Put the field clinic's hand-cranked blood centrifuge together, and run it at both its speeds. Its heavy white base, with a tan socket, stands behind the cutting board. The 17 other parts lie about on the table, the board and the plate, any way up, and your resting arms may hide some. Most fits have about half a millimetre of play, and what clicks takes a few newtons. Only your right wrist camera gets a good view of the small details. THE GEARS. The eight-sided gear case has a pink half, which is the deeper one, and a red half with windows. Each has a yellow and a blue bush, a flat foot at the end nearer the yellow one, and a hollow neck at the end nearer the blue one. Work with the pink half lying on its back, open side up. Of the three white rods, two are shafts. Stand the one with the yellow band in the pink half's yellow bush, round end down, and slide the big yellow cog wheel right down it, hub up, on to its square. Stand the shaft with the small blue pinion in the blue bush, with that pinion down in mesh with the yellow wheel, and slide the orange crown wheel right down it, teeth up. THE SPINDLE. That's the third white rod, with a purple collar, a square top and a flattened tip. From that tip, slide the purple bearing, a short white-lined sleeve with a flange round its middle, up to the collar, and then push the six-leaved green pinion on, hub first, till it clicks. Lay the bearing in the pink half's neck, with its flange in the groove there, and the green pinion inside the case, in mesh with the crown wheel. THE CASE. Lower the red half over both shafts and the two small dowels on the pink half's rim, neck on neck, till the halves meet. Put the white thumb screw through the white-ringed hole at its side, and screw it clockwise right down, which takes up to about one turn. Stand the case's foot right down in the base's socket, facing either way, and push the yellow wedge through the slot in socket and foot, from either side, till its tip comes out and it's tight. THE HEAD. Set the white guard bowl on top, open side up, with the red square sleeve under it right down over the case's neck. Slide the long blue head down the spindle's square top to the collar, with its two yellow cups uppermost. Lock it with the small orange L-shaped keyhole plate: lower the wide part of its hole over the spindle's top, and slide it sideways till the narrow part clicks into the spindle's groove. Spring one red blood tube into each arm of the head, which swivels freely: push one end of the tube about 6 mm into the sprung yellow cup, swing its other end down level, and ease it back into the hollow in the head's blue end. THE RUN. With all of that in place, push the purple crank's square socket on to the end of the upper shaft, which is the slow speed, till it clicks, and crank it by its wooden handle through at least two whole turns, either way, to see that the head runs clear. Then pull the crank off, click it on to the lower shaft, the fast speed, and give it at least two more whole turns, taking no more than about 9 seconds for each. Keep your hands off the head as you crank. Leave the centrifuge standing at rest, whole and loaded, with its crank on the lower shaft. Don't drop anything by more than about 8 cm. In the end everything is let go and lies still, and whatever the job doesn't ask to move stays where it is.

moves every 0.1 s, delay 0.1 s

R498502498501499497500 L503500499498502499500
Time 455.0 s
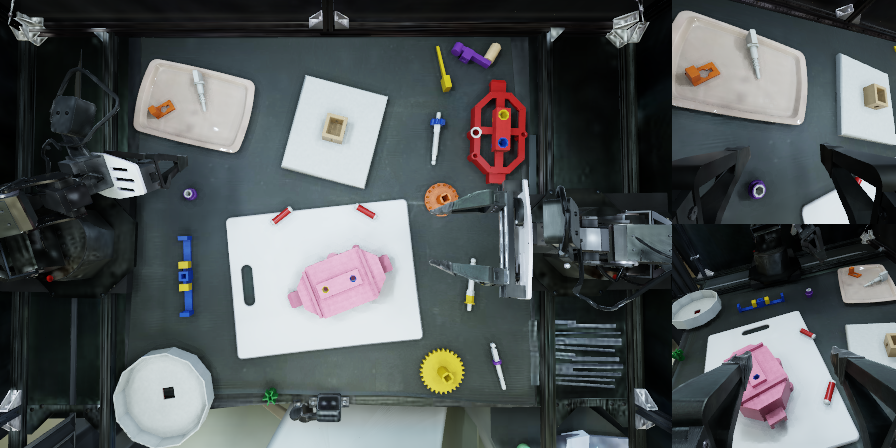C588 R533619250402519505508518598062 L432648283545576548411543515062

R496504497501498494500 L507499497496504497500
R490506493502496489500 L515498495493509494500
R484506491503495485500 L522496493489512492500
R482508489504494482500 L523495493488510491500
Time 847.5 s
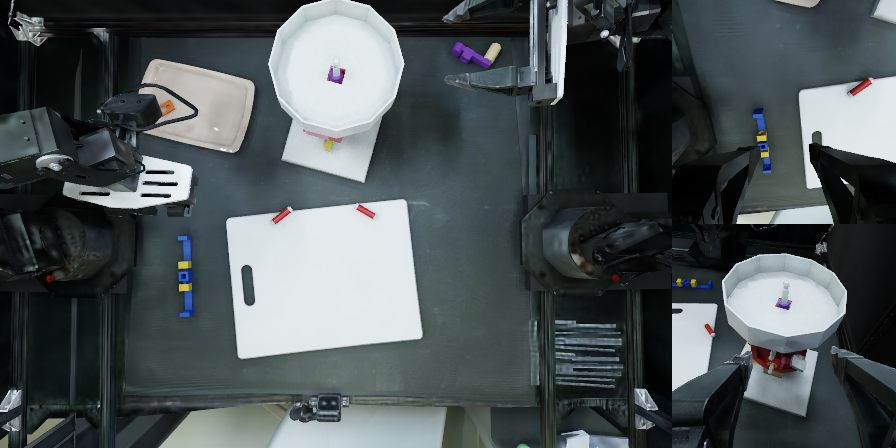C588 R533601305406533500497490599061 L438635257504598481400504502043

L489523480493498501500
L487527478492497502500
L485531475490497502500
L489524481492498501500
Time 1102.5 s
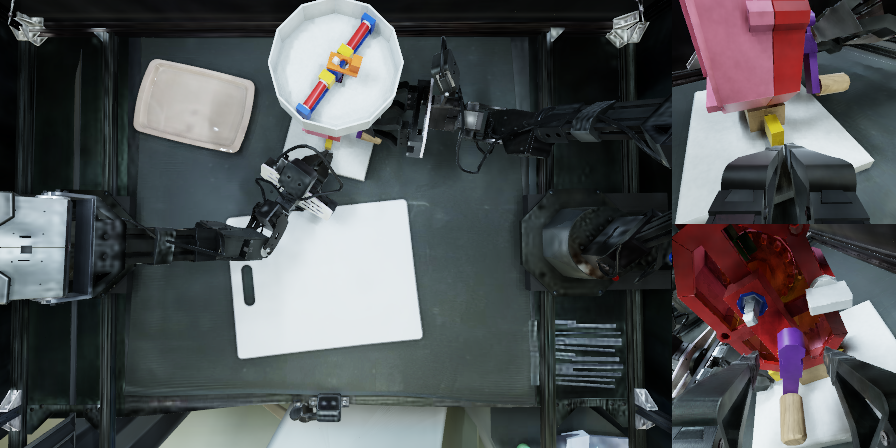C588 R513650304403515518523545586050 L499669291555534577418502558000

R512516485517499493500 L495515502498499503500
R508512488511499495500 L495514502497499503500
R507514490509500495500 L495514502497499503500
R507516491509500494500 L495514502498499502500
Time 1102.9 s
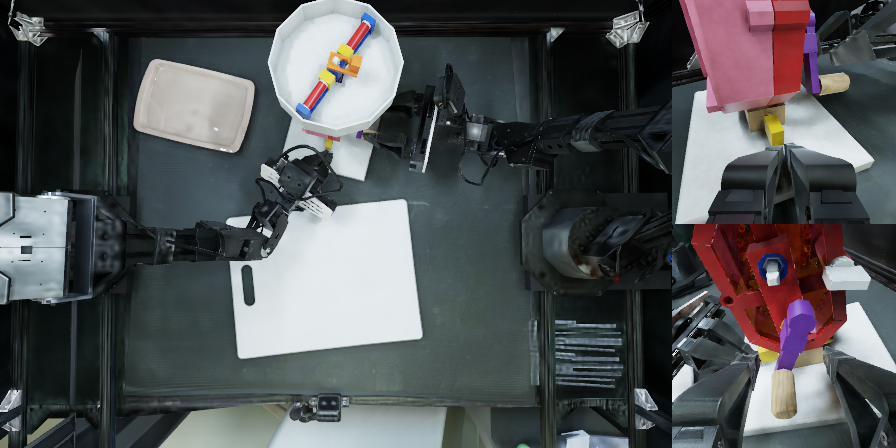C588 R515653301404517521525525594050 L499669291555534577418502557000

R506516489509500494500 L495514503498498502500
R505514491506500495500 L495514502498498503500
R505514491505500495500 L495514502498499503500
R506514491506500495500 L495514502497499503500
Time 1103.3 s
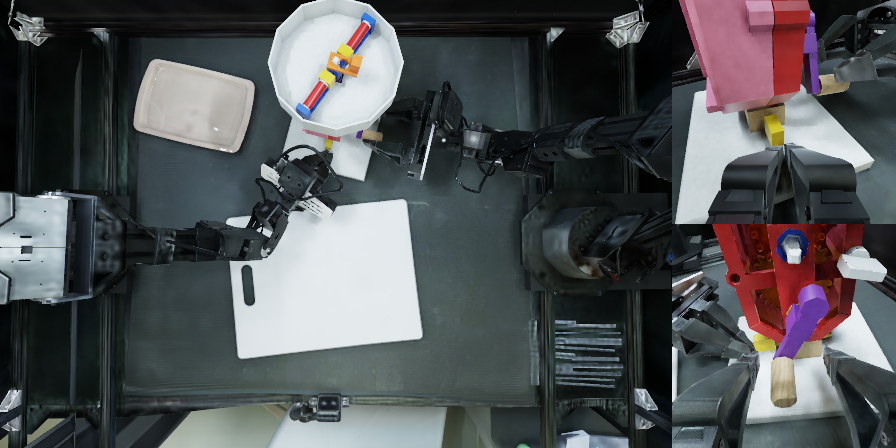C588 R516656299405518524526512596050 L499669291555534577418502558000

R507514490507500495500 L495514502497499503500
R506513491505499495500 L495514502498498503500
R506511493502500496500 L495514503498498503500
R506510494 L495515502498499503500
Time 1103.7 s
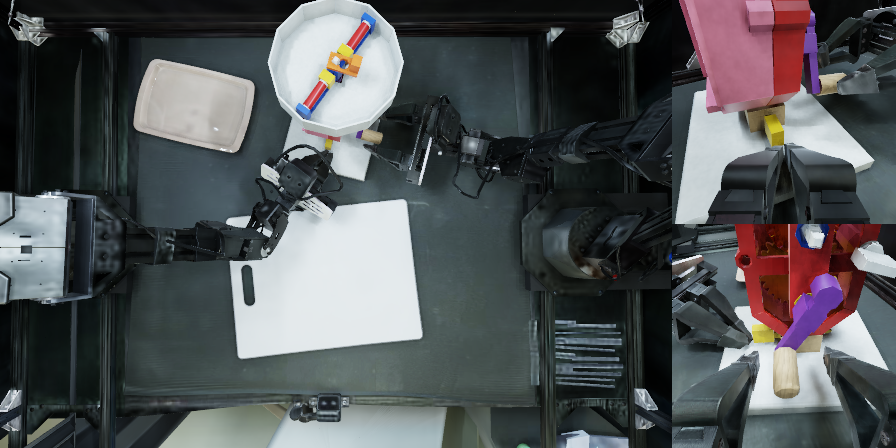C588 R516657298405518526526501596050 L499669291555534577418502558000

R505510494499500498460 L494515502498499503500
R505508494499499498460 L495515502498499503500
R505507494499499498464 L495514502498498503500
R505508495498500498483 L495514502498498503500
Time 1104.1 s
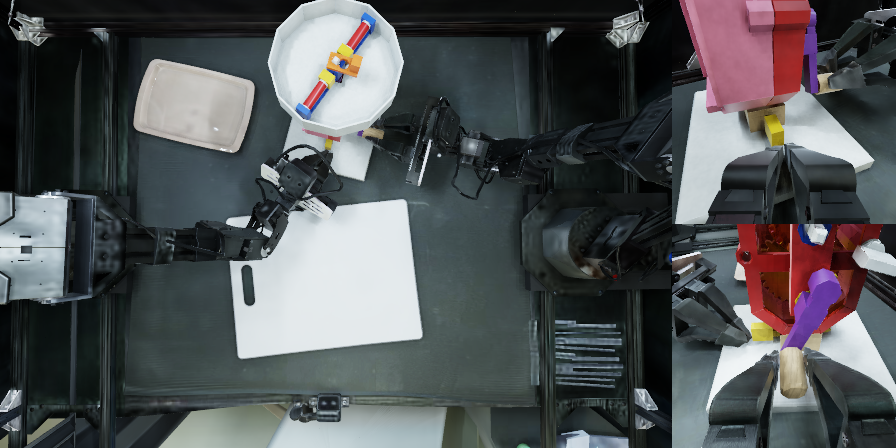C588 R516658298405518526527500596017 L499669291555534577418502557000

R505508495498500498485 L495515502498499503500
R505507495498500498485 L494515502498499503500
R505508495498500497485 L495515502498499503500
R505508495498500497490 L495514502498498503500
R505508495498499498490 L495514502498498502500
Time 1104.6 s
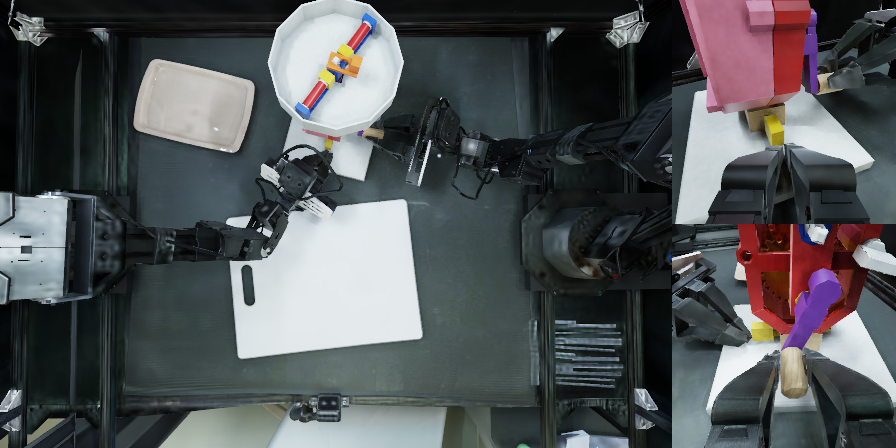C588 R516658298405518526527500596016 L499669291555534577418502557000

R505507494498499498490 L495515502498499503500
R505508495498500497490 L495514502498499503500
R505508495498500497490 L495514502498499503500
R506508495498500497490 L495514502497499503500
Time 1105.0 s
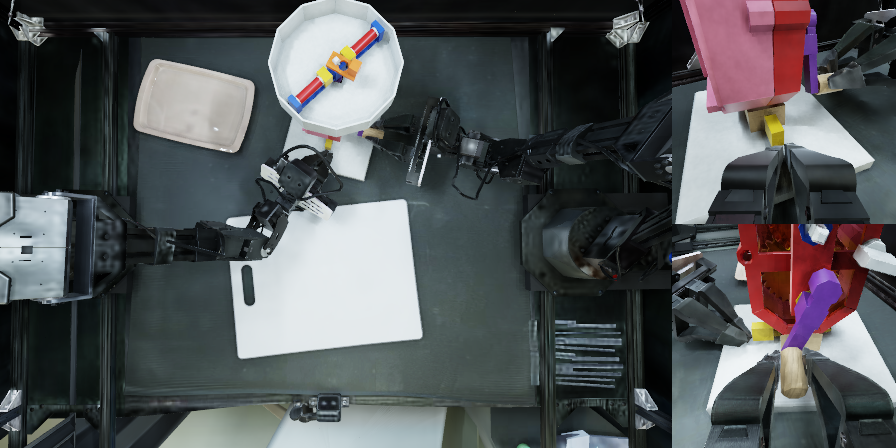C588 R516658298405518526527500596016 L499669291555534577418502557000

R505508494498499498490 L495514502497499503500
R505507494498499498490 L495514502497499502500
R505507495 L495514503498498502500
R505508495498500497490 L495514503498498503500
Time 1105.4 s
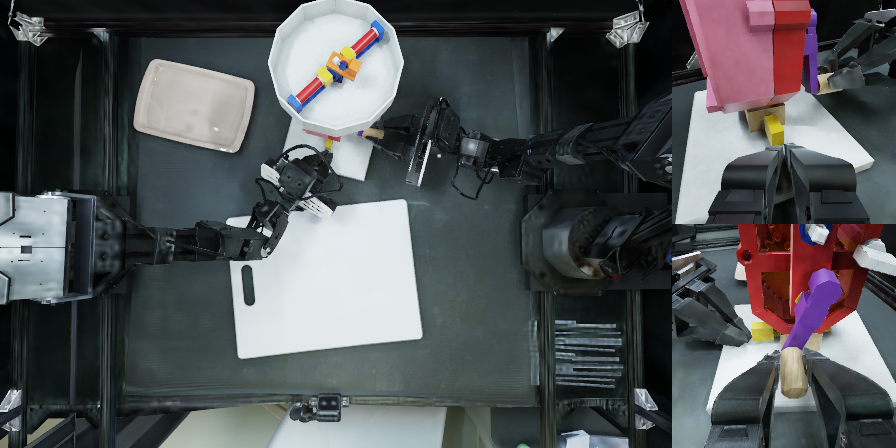C588 R516658298405518526527500596016 L499669291555534577418502557000

R505507495498500498490 L495514502498499503500
R505507495498500498490 L494514502498499503500
R505507495 L495515502498499503500
R505507495 L495514502498498503500
R505507495498499498490 L495514502498498502500
R505507494498499497490 L495514502498499502500
R505507495498500497490 L495514502498499503500
R505508495498500497490 L495514502497499503500
R505507495 L495514502497498503500
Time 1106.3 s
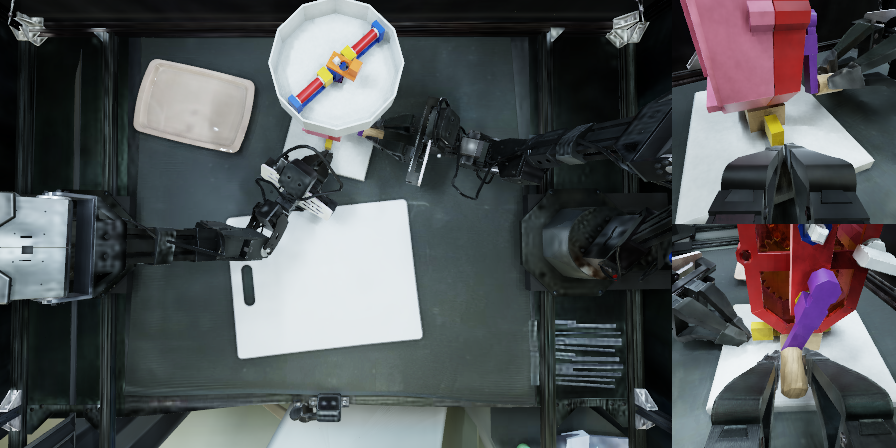C588 R516658298405518526527500596016 L499669291555533577418502557000

R505507494 L495514502497499503500
R505507494 L495514502498499503500
R505507494498499498504 L495515502498499503500
R504506495 L495514502498499503500
R504506495 L495514502498498503500
R505508495498500498500 L495514502498498503500
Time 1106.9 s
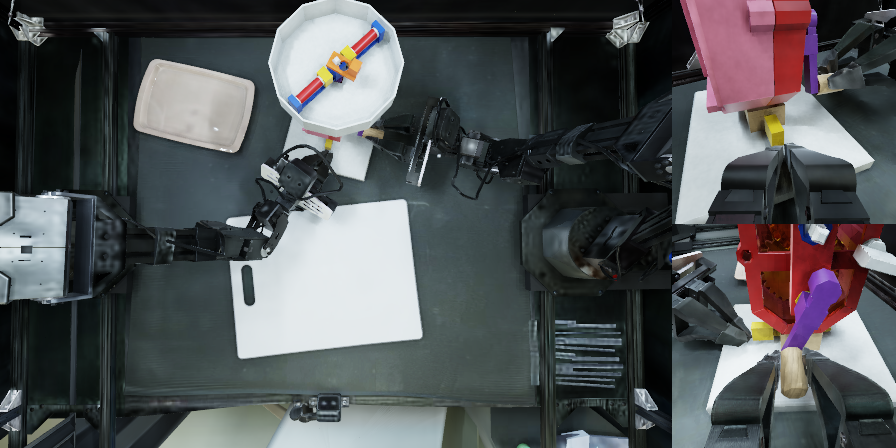C588 R516658298405518526527500596016 L499669291555534577418502557000

R505508494498500498500 L495514502498499502500
R505508495498500498518 L494515502498499503500
R505507495498499497518 L495514502498499503500
R505508495498499497512 L495514502498499503500
R506507495 L495514502497499503500
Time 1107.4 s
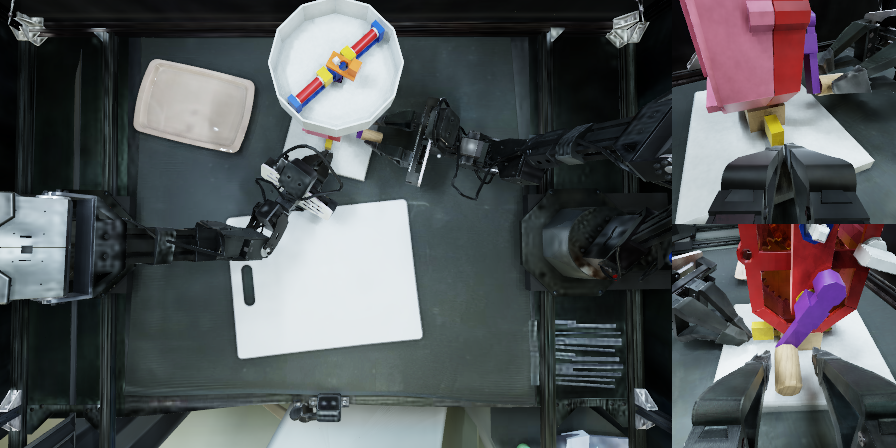C588 R516659297405519526526500596032 L499669291555534577418502557000

R505506496 L495514502497499503500
R505506496 L495514502498499502500
R505506496 L495514502498499503500
R505506496 L495515502498499503500
R505506496 L495514502498499503500
R505506497 L494514503498498503500
R505506499 L495514502498498503500
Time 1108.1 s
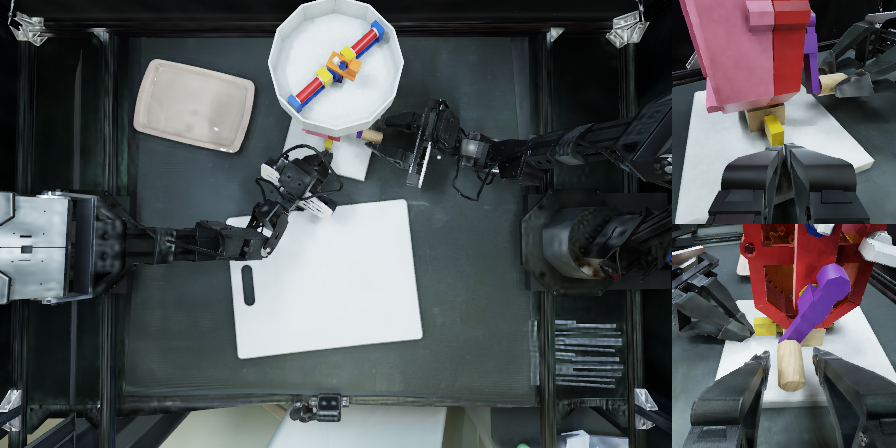C588 R516659297405520525526500597032 L499669291555534577418502558000

R505506501 L495514502498499503500
R505506502 L494514502498499503500
R504505503 L494514502498498503500
R504505503 L495514502498498503500
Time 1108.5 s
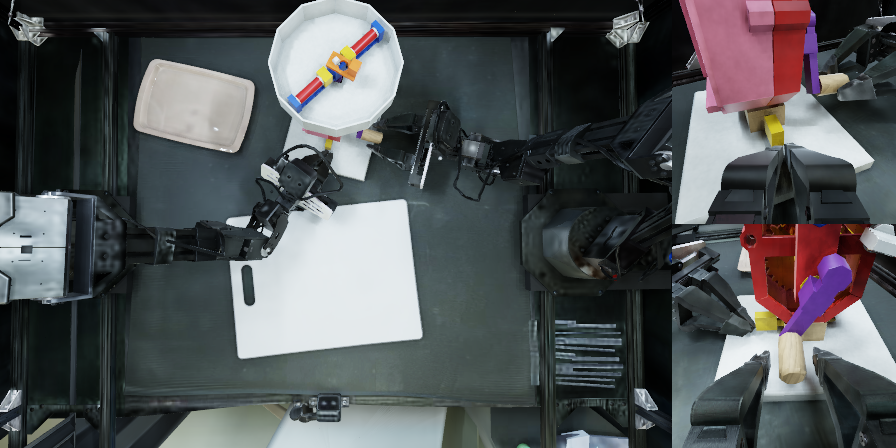C588 R517661297405520525525501597032 L499669291555534577418502557000

R503504503 L495514502498499503500
R503503502 L495514502498499503500
R503502501 L494514502498499503500
R503502501 L495514502498499502500
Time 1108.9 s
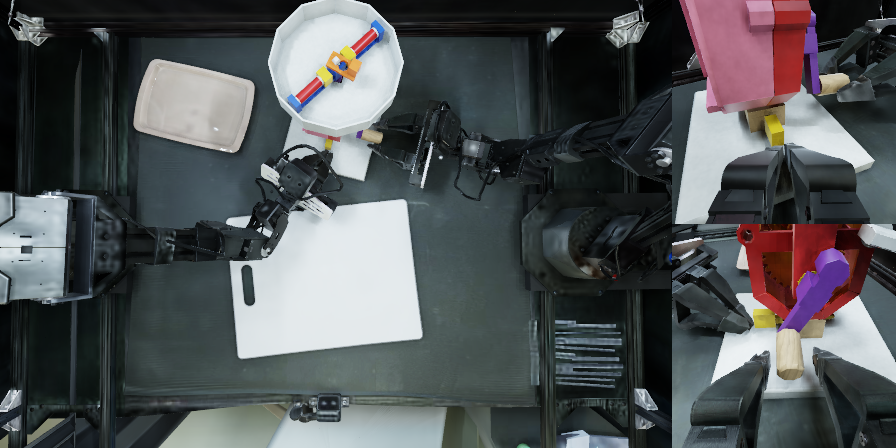C588 R518661297405521525526501597032 L499669291555534577418502557000

R502502502 L495514502498499503500
R502502502 L495514502498499503500
R502502502 L495514502498499503500
R502502502 L495514502497499503500
R503503502 L495514502497499503500
R503503502 L495514502498498503500
R502502501 L495514502498499503500
R502502501 L494514502498499503500
R502502501 L494515502498499503500
R502502501500500500478 L495514502498499503500
R502502501500500500478 L495515502498499503500
R502503502500500500487 L495514502498499503500
R502502502500501500491 L495514502498499503500
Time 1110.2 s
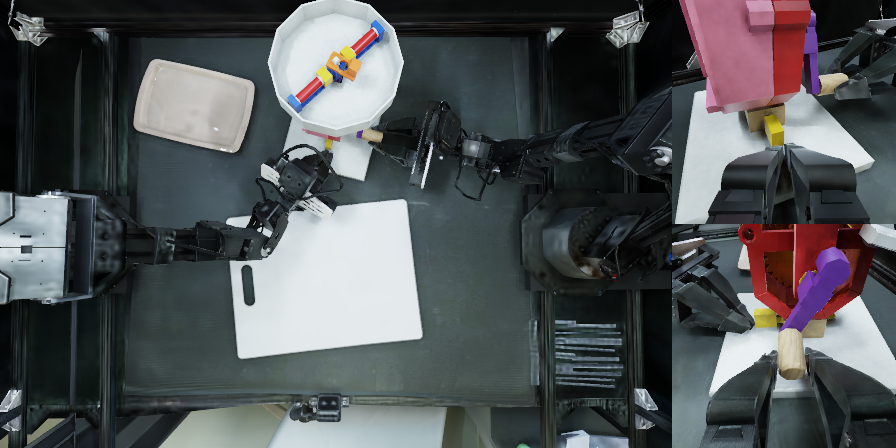C588 R518661297405520524525501597020 L499669291555534577418502557000

R502502502500501500491 L495514502498499503500
R502502502500501500491 L495514502498499503500
R502502501 L495514502498499503500
R502502501 L495515502498499503500
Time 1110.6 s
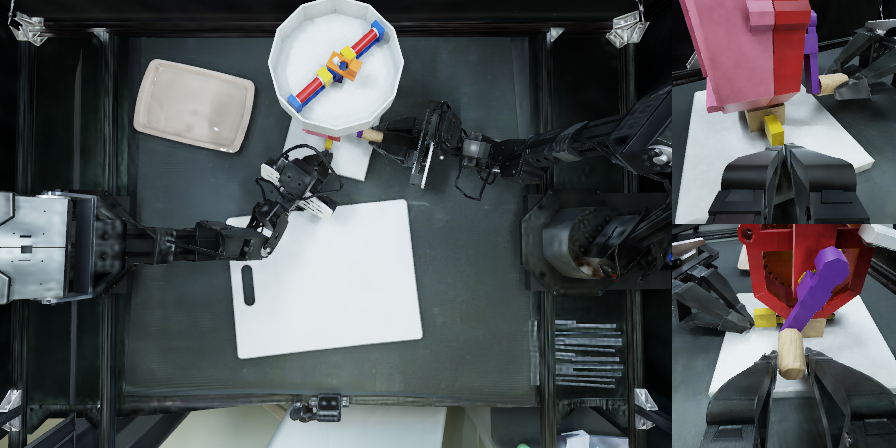C588 R518661297405520524525502597020 L499669291555534577418502557000

R502502501 L495515502498499503500
R502502501 L495513502498499502500
R502502502 L495513502498499502500
R501501502 L495513502498499503500
R502501502 L495513502498498503500
R502502501 L495513502498499503500
R502501501 L495513502498499503500
R501501502 L495513502498499502500
R501502502 L495513502498499502500
R502501501 L495513502498499503500
R502501502 L495513502498498503500
R502502502 L495513502498499503500
R502501502 L495513502498499503500
R502501502 L495513502498499502500
R502502501 L495513502498499502500
R502502501 L495513502498499503500
R502502502 L495513502498499503500
R502501504 L495513502498499503500
R503502506 L495513502498499502500
R503503509 L495513502498499502500
R504504513 L495513502498499503500
R505504516 L495513502498499503500
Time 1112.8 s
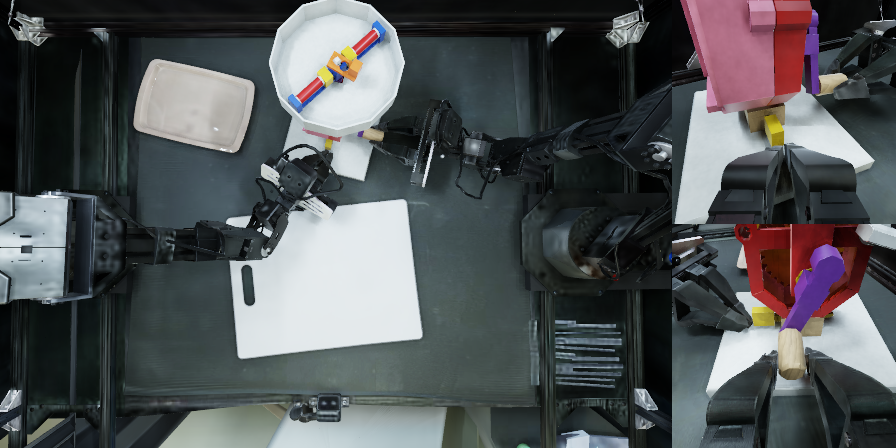C588 R518662298405520524524501597020 L499669291555534577418502557000

R506502520 L495513502498499503500
R507501523 L495513502498499503500
R508497527 L495513502498499502500
R509492530 L495513502498499502500
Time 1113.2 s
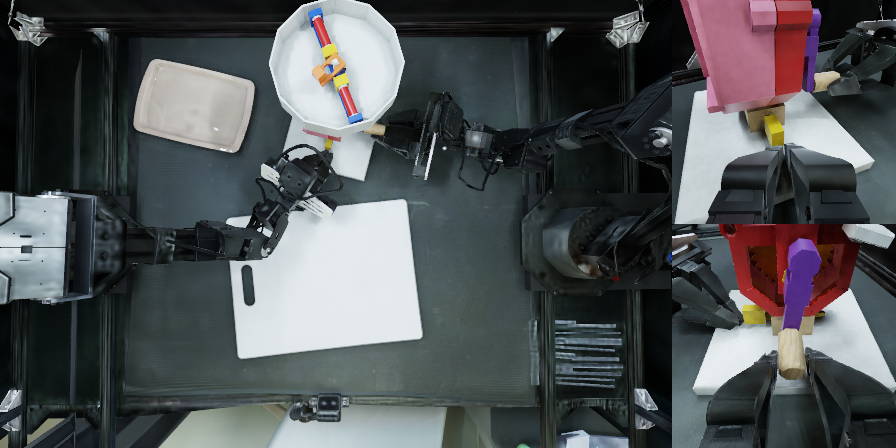C588 R519662301405521522523501597020 L499669291555534577418502557000

R509486530501503501490 L495513502498499503500
R508480530501503501490 L495513502498499503500
R507474526502504502490 L495513502498499503500
R506471523502503502490 L495513502498499503500
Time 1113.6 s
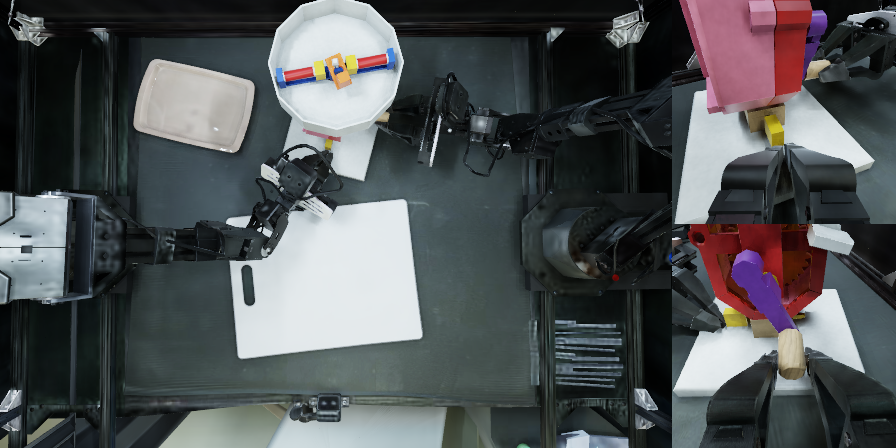C588 R521660306405523521522503597020 L499669291555534577418502557000

R504467518503503503490 L495513502498499502500
R503464514503503503490 L495513502498499502500
R501463508503502503490 L495513502498498503500
R499462502503502503490 L495513502498498503500
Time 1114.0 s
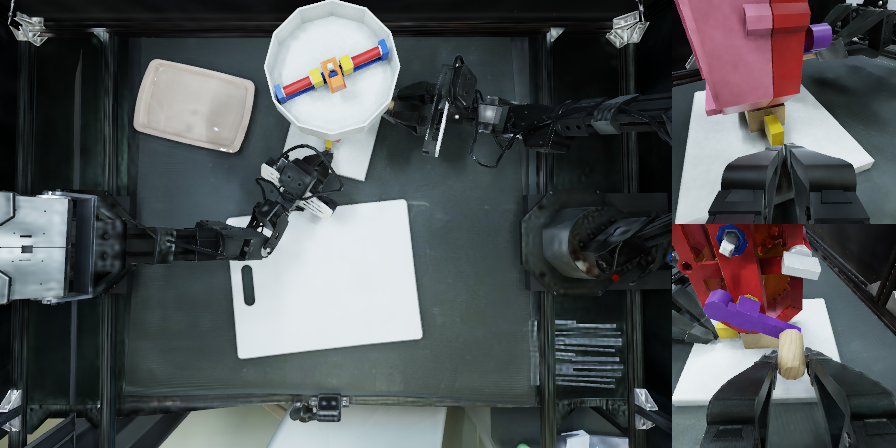C588 R522654309406524523525504597020 L499669291555534577418502558000

R497466494503501503490 L495512502498498502500
R495470487503500503490 L494513503498499503500
R494476482502500503490 L494513503498499503500
R492483478 L495513503498499502500
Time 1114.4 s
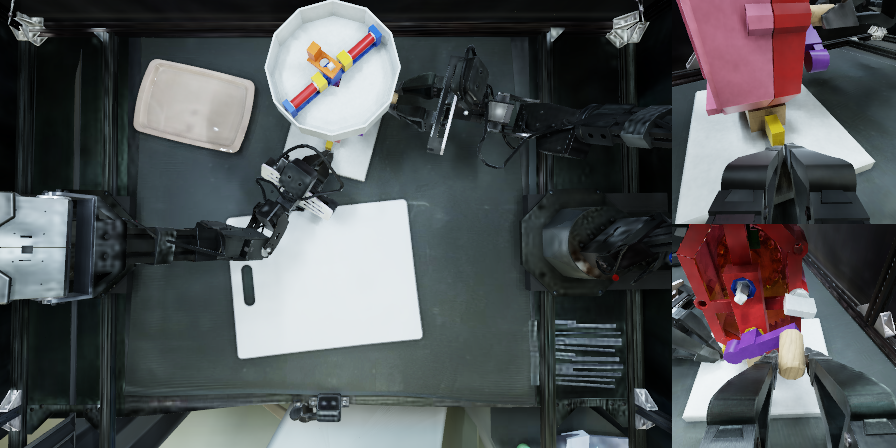C588 R522645308406521525526502596019 L499669291555534577418502557000

R492490476 L495513503498499502500
R492496475 L494513502498498503500
R492503475 L494513502498498503500
R492509475 L495513502498499503500
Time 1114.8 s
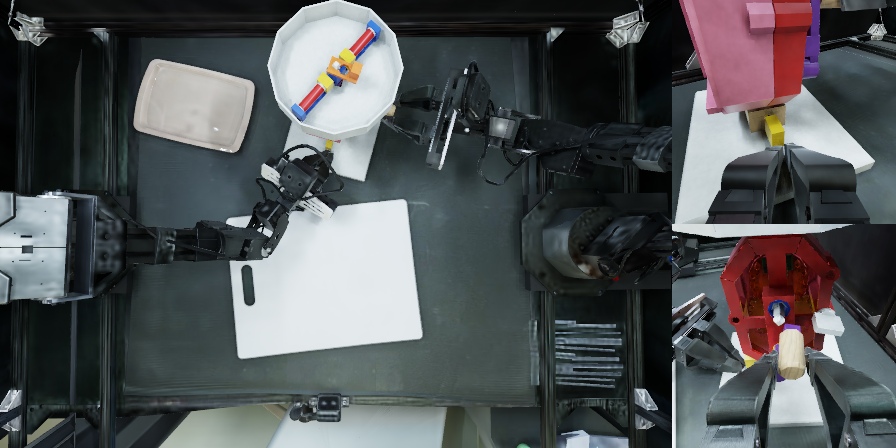C588 R520641301405519526527501596019 L499669291555534577418502558000

R494515477 L495513502498499502500
R495519481 L495513502498499503500
R497523486 L494513502498498503500
R498525490 L494513502498498503500
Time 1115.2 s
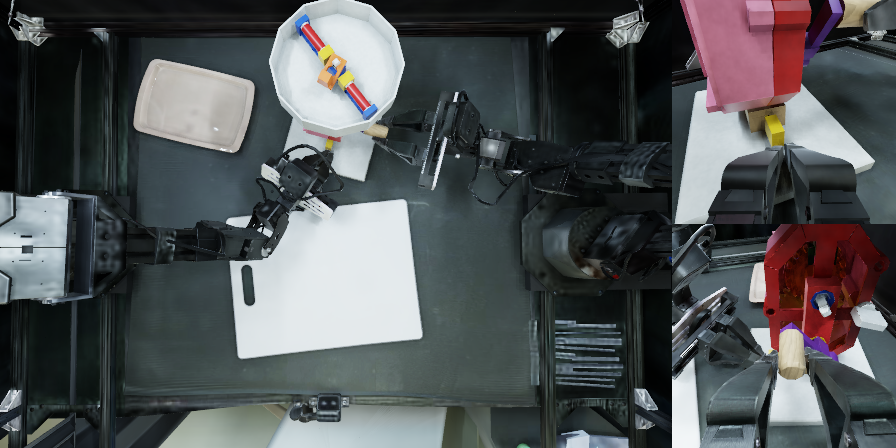C588 R517645292405518524525501597019 L499669291555534577418502558000

R500527495 L495513502498499503500
R501527499 L495513502498499502500
R502526505 L495513502498499503500
R503525509 L494513502498499503500
